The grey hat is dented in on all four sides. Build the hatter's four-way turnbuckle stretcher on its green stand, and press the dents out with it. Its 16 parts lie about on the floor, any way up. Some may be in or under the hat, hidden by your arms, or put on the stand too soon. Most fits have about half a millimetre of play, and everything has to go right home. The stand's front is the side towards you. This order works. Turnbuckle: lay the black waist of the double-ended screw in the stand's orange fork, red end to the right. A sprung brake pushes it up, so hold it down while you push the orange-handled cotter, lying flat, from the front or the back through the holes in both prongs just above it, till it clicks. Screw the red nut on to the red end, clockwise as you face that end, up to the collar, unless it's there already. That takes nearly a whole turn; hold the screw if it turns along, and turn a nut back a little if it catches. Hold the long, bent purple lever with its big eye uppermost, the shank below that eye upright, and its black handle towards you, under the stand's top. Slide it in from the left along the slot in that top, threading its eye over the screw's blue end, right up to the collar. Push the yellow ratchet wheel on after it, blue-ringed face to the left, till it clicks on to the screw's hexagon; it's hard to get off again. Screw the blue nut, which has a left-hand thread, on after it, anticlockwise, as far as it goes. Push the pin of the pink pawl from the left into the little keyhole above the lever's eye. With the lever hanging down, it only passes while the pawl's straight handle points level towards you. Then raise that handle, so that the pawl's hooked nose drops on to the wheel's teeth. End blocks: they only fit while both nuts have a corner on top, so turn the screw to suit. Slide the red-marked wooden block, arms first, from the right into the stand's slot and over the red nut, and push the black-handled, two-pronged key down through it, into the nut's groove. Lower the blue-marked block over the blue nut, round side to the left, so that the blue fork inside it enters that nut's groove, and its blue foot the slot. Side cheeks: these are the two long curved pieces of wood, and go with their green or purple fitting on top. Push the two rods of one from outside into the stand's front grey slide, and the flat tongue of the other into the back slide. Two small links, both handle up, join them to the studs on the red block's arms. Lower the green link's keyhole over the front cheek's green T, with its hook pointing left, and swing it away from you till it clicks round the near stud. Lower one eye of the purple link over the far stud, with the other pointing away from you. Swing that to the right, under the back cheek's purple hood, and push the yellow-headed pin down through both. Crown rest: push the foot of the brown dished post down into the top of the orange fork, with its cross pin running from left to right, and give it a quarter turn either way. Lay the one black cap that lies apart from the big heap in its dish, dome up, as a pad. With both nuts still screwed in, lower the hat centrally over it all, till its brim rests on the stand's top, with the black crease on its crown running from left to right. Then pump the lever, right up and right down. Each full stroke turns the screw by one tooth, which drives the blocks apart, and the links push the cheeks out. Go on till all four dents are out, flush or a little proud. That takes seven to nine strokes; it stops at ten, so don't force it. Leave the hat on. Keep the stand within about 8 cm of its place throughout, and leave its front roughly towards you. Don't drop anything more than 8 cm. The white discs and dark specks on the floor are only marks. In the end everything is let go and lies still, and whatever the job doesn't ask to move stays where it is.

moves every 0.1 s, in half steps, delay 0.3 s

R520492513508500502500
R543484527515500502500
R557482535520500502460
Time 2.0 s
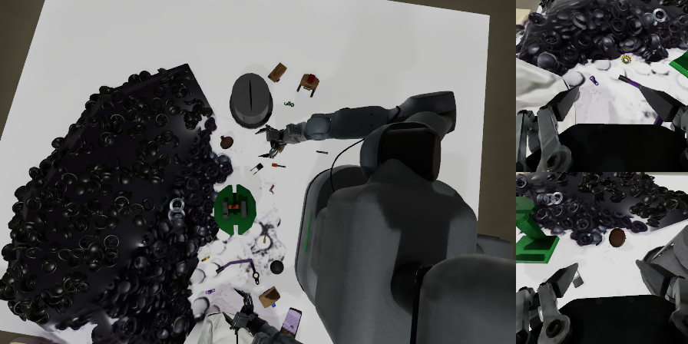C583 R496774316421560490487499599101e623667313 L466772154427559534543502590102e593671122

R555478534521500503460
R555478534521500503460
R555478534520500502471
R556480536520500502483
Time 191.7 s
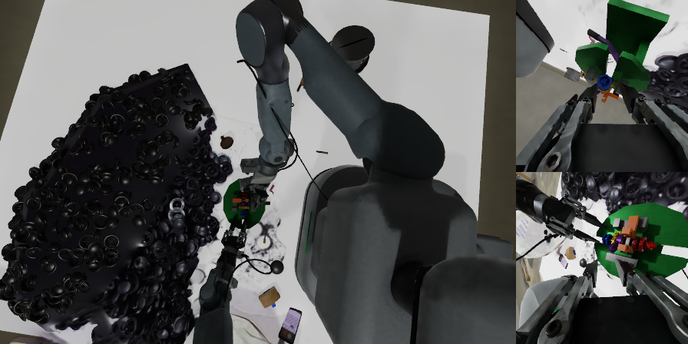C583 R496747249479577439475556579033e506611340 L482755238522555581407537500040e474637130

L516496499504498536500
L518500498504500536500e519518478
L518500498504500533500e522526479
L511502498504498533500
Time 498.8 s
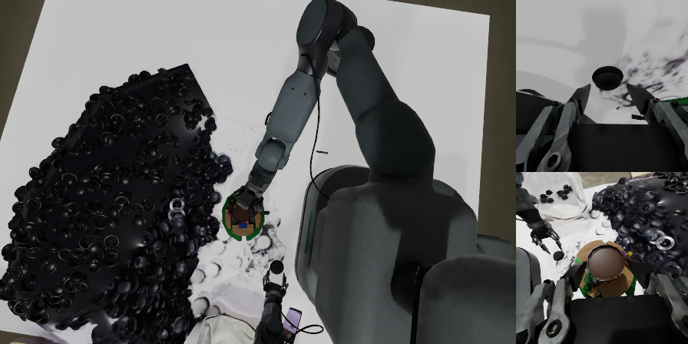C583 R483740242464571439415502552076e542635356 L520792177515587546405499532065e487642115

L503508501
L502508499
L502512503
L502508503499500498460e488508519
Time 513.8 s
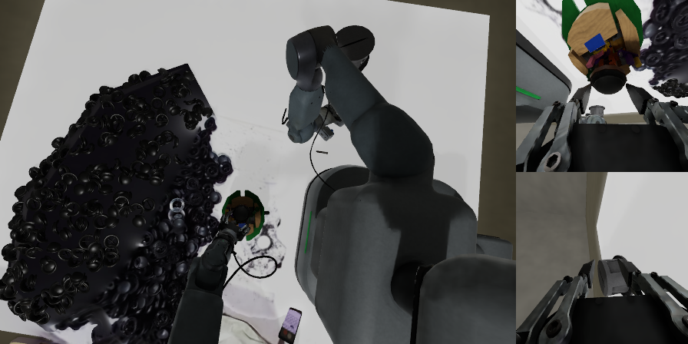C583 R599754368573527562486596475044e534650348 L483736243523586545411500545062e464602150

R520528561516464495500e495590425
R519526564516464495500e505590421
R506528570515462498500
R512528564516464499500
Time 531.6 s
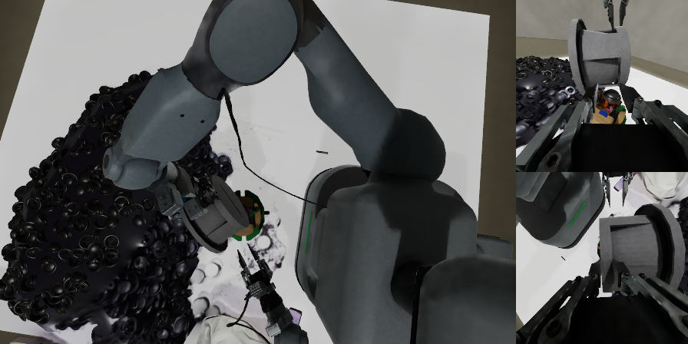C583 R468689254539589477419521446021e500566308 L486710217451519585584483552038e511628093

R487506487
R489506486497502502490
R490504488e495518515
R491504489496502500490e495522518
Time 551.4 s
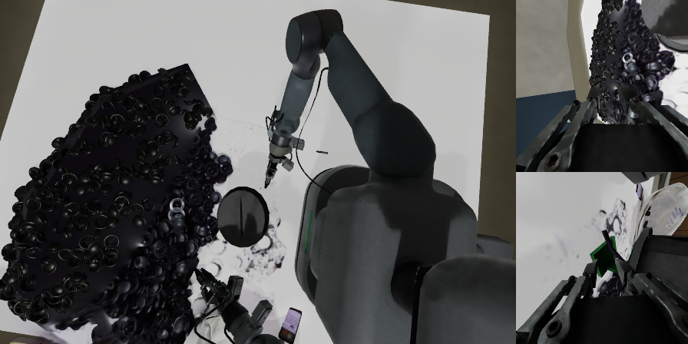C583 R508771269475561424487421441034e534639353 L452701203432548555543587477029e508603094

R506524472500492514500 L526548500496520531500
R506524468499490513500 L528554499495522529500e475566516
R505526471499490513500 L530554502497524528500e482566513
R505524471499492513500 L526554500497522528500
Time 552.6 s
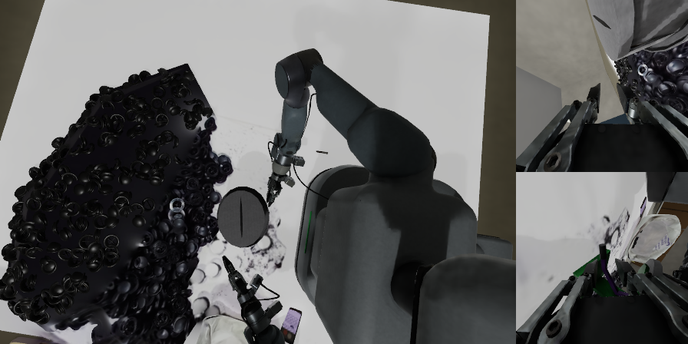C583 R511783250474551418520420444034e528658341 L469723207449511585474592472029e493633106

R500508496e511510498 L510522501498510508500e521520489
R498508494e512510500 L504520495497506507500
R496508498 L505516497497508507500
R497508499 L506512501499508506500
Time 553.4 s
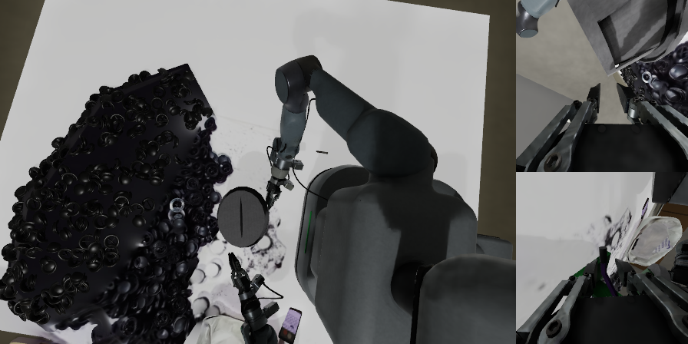C583 R510785246474550417523420444034e529662339 L474730209462508592458588475029e494640107

R499504503 L501506497
R500504504 Le512502493
R499504503 Le510502494
R499504503 L498502497
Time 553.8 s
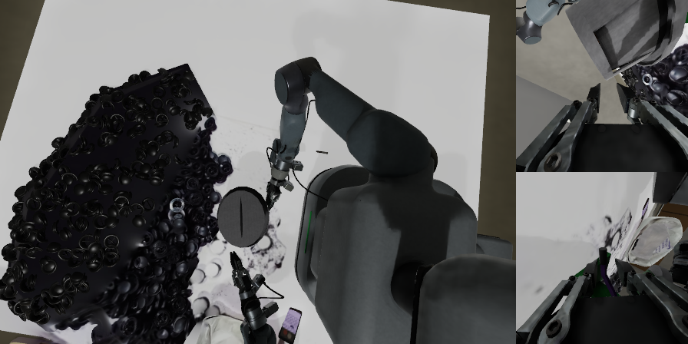C583 R510786245474550417523420444034e528662338 L475732209465508593456587476029e496642106

R500504504
R500504504
R499504503
R499504503
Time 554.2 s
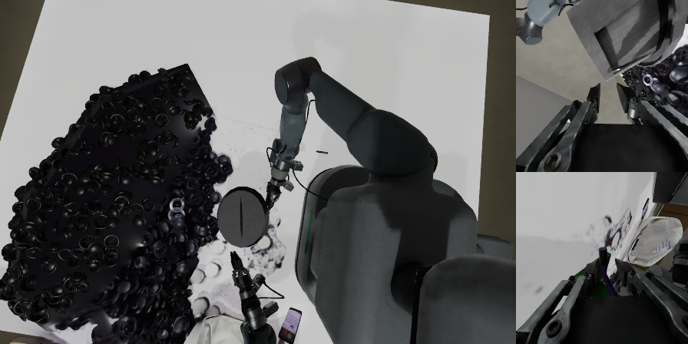C583 R510786245474550417523420444034e528662338 L475732209465508593456587476029e497642105

R499504503
R499504503
R500504504
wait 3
R495512492505504504494
R489520483507508507494
R498510478503504505495
R500508481
R495508484503502501500
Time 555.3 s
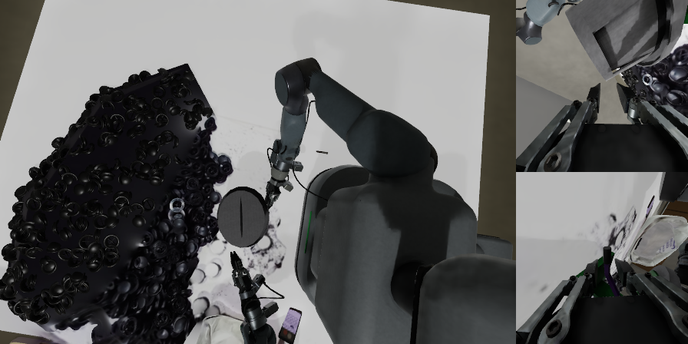C583 R508788245471552420523422441031e529663338 L475733209465508593456586476029e497642105

R493510485e511512495
R496506486e515512498
R498504494
R495506496
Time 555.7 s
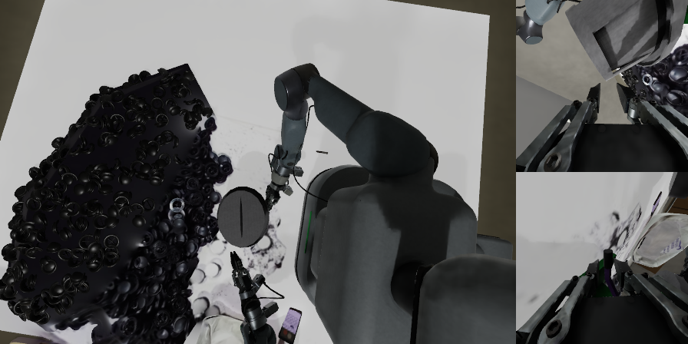C583 R508790241469553421523424439028e528666335 L475733209465508593456586476029e497642105

R496506490
R495506489
R497506492
R498504497500500500472e509506499
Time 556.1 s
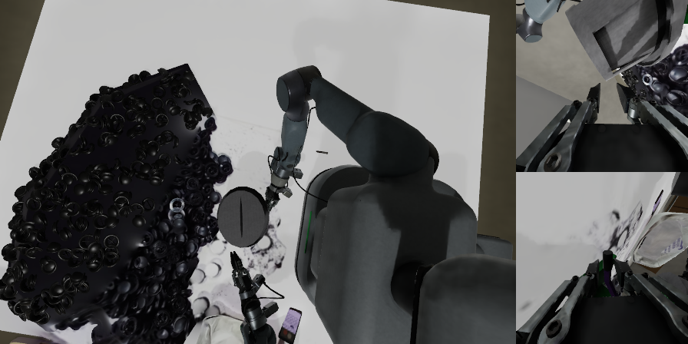C583 R507791240469553421523424439028e530667335 L475733209465508593456586476029e497642105

R499502498500500500472e511504502
R499502503501502502483
R499502503501500502483
R501502502500500500483
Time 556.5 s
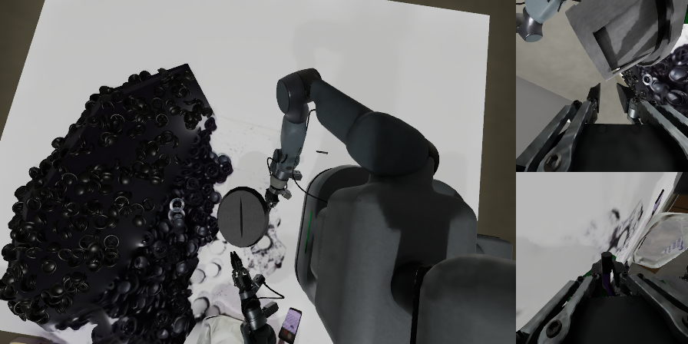C583 R507792238469553421523424440018e530668334 L475733209465508593456586476029e497642105

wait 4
R509494504502500492490
R518488503502500485490
R523484502501500483490
R524484501501500483490
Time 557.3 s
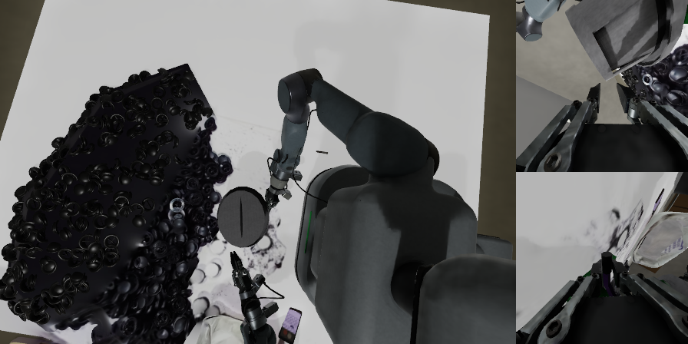C583 R507792238469553421522423440018e531668335 L475733209465508593456586476029e497642105

R534472502502500473490
R542462502501500464490
R542456502501498461490
R540452503503498460490
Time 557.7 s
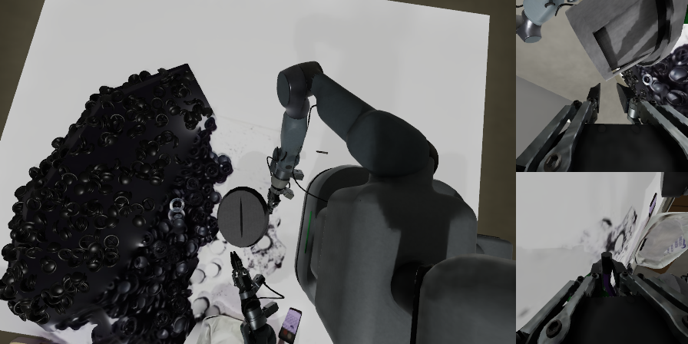C583 R511789238476558422512422439018e530664338 L475733209465508593456586476029e497642105

R537448503504500462490
R533446500503500463490e503460524
R531444500500498462490
R526442500500498462490
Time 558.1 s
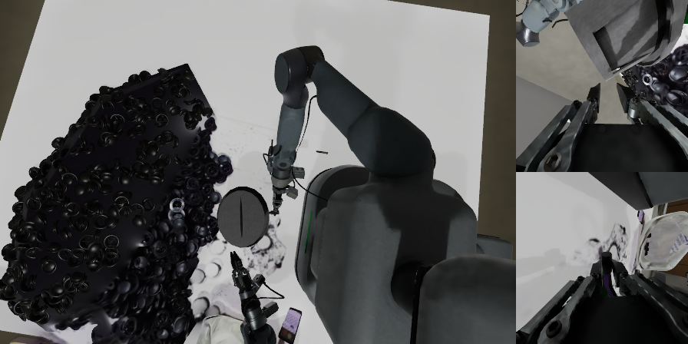C583 R519780239494563423489423438018e528654343 L475733209465508593456586476029e497642105

R520444502503498463490
R517442501503498463490
R512454500502498473490
R507466500502498480490
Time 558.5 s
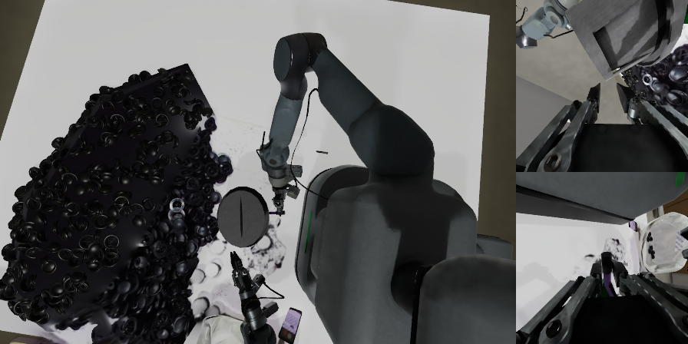C583 R524769239512563423468429437018e527647347 L475733209465508593456586476029e497642105

R504492500499500498490
R500518500500498514490
R495536496497502525490
R491548496496500535490
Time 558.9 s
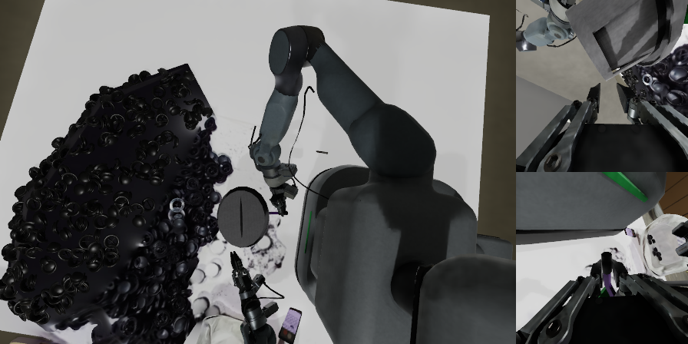C583 R526762240524561424457437436018e525643347 L475733209465508593456586476029e497642105

R485550495497502537490
R482550495496502535490
R478550495497500537490
R473550495497500537490
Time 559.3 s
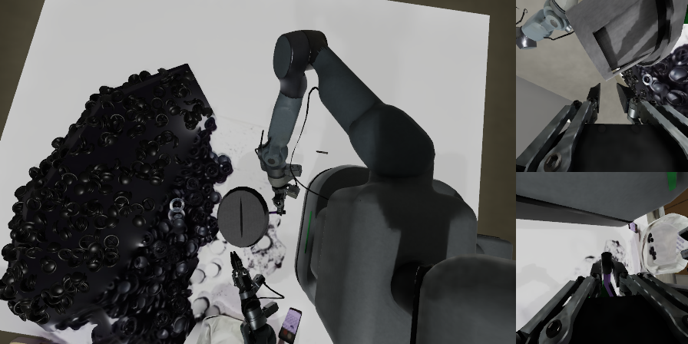C583 R524770240510564424471429436018e528647347 L475733209465508593456586476029e497642105

R471546495497500537490e520546483
R467546497497500537490e520548480
R464542495496502538490
R459540495497500537490
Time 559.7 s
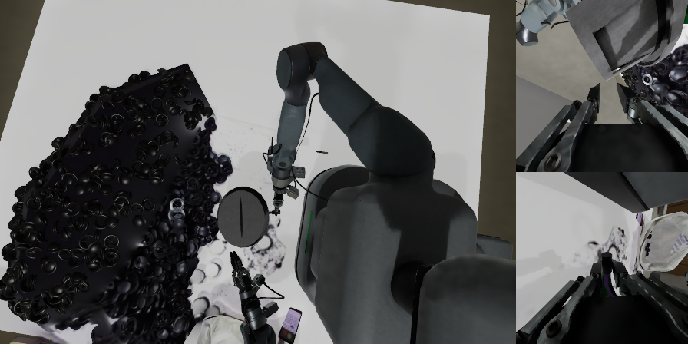C583 R519781239492563423492423437018e530655344 L475733209465508593456586476029e497642105

R467530497498500530490
R475522497499500522490
R497504499499500503490
R517488501500500486490
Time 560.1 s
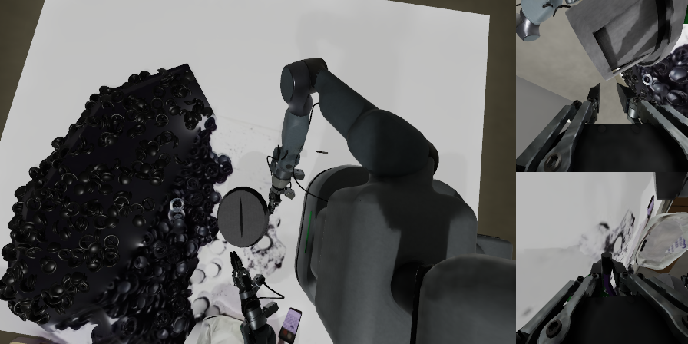C583 R511789239475557422513422439018e533664339 L475733209465508593456586476029e497642105

R533472503501500471490
R542462502503500463490
R542456502503498463490
R540452503503498463490
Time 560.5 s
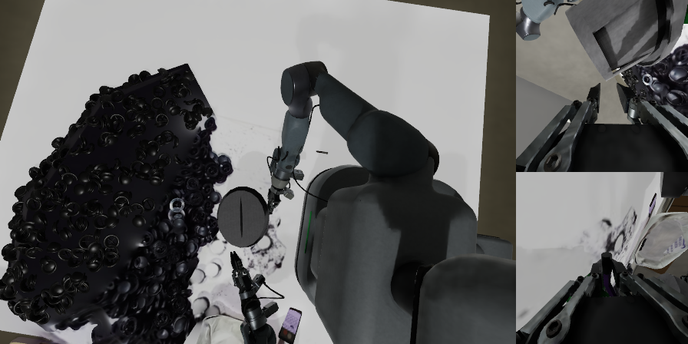C583 R511789238476557422512422439018e533664339 L475733209465508593456586476029e497642105

R536448501501500461490e504458528
R535444499501500461490e506462525
R529444501501498461490
R524442501503498463490
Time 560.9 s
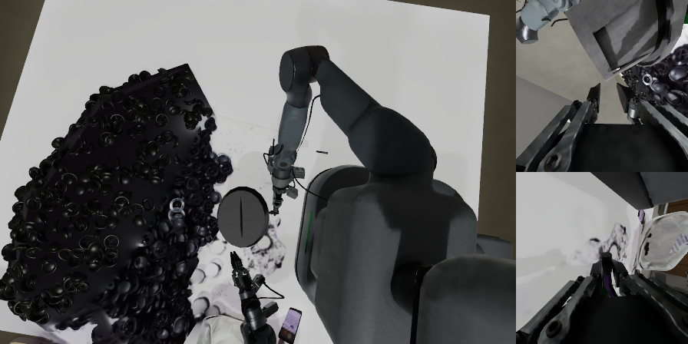C583 R519780239494563423490422438018e532655344 L475733209465508593456586476029e497642105

R519444500503498463490
R516442499501498464490
R510454501502498473490
R506466501502498480490
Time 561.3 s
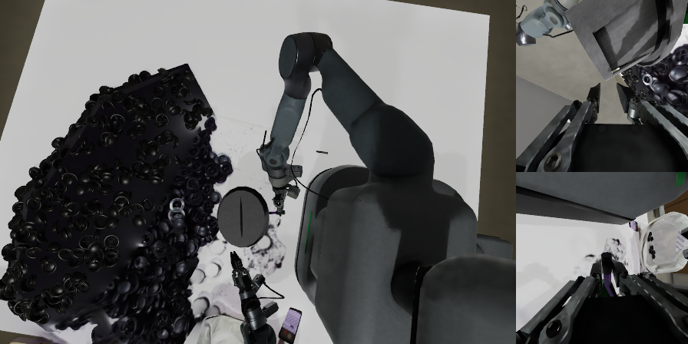C583 R524769239512563424468430437018e531648348 L475733209465508593456586476029e497642105

R502492499499500498490
R499516498500500514490
R495536496497500525490
R491548496496500535490
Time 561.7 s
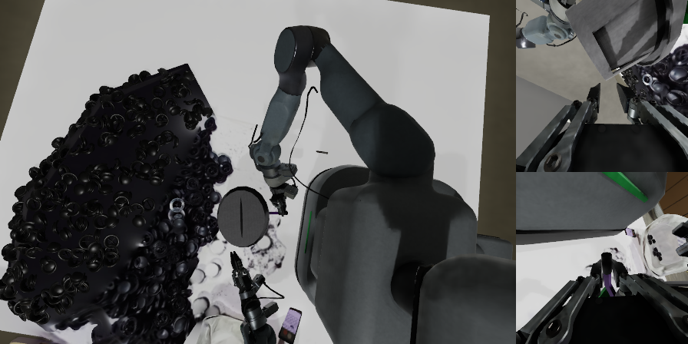C583 R526762240524561424456437436018e529645349 L475733209465508593456586476029e497642105

R485552495497502537490
R482550495497502537490
R476550496497500537490
R473548495496500538490
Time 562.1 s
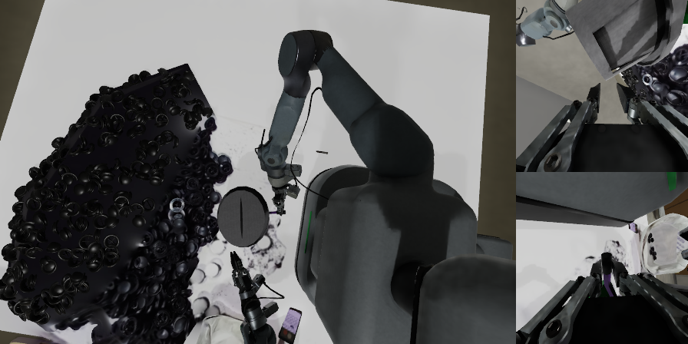C583 R524770240511564424471429436018e531648348 L475733209465508593456586476029e497642105

R469546496496500538490
R469542496497500533490
R479526497498500520490
R482520497499500517490e512524490
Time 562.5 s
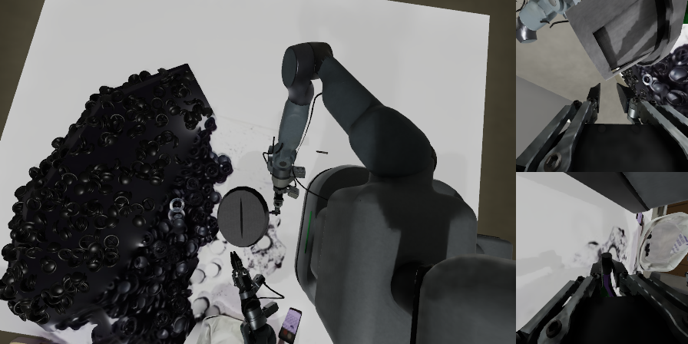C583 R519781239492563423493422438018e534656345 L475733209465508593456586476029e497642105

R478520499498500520490e514524489
R480518498499502517490
R485514498500502514490
R487510499500500512490
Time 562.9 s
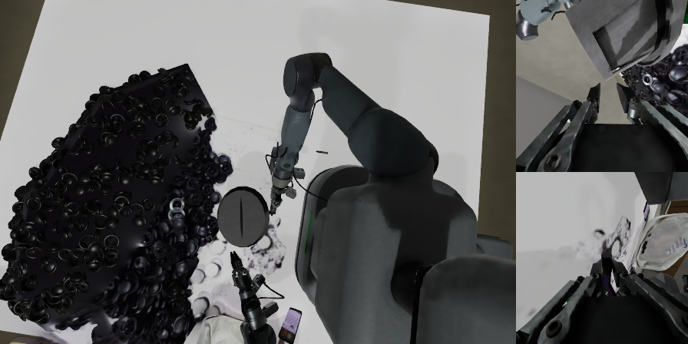C583 R514786239482560422506421438018e535662342 L475733209465508593456586476029e497642105

R489508498499500510490
R489508498498500508490
R489508498498500508490
R490508499499500510490
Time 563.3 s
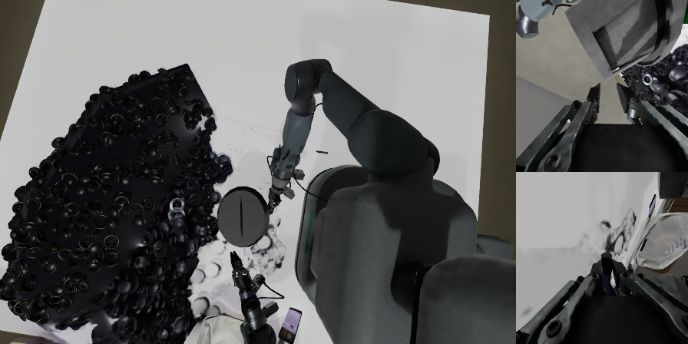C583 R511789239475558422513422438018e536665340 L475733209465508593456586476029e497642105

R492506498500500507490
R497502499
hold
hold
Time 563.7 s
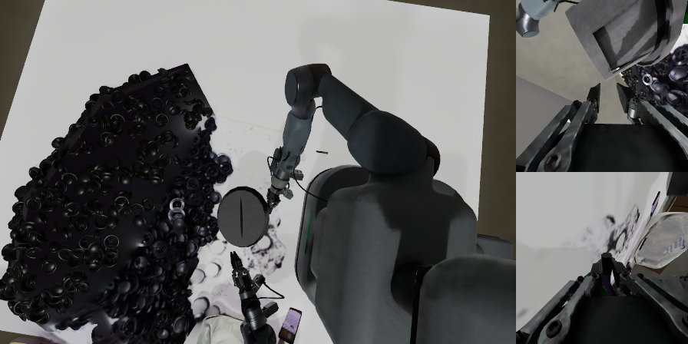C583 R509791238472555422518423439018e537668338 L475733209465508593456586476029e497642105

hold
R510492501500500493490
R519484500501500483490
R532472501502500470490
R540462503503500463490
R542454502503498463490
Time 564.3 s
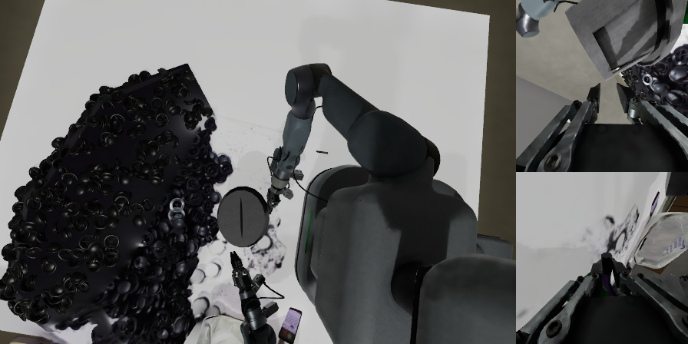C583 R510790238473556422516422439018e536666339 L475733209465508593456586476029e497642105

R539452501503498463490
R536448501501500461490
R533446500501500461490
R527444502503498463490
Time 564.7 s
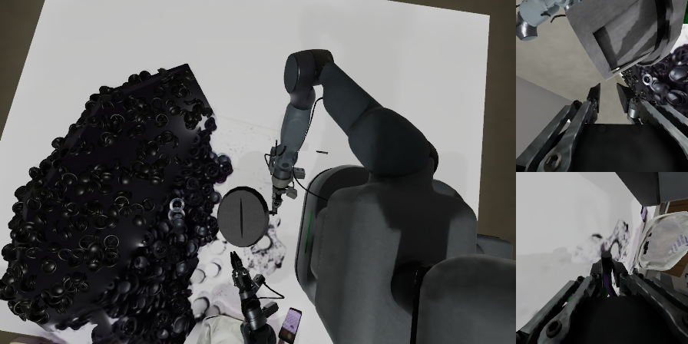C583 R517783239489562423495422438018e535658344 L475733209465508593456586476029e497642105

R523444502503498463490
R518442503501498464490e499472513
R515442502501498464490e496476509
R510454501501500471490
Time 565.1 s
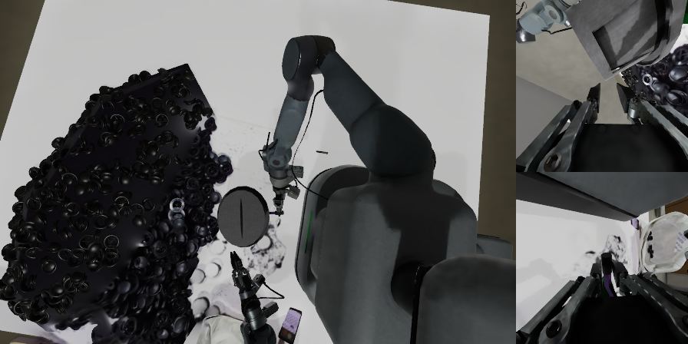C583 R523772239508564423473427437018e534651348 L475733209465508593456586476029e497642105

R506466501502498480490
R501494502502498499490
R497518499500498514490
R492534495497502525490
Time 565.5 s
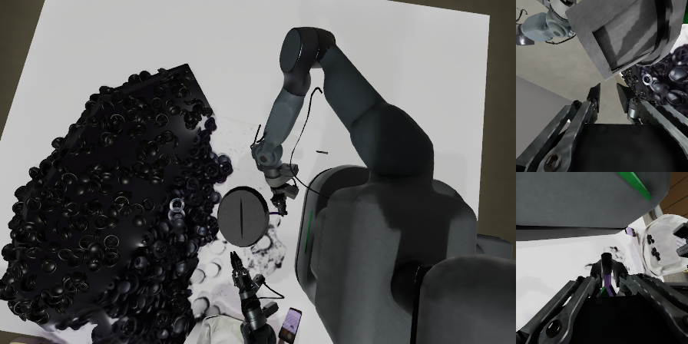C583 R526762239523561424457436436018e533647349 L475733209465508593456586476029e497642105

R488548496496502535490
R483552496496502538490
R481552496497502537490
R475550497497502537490
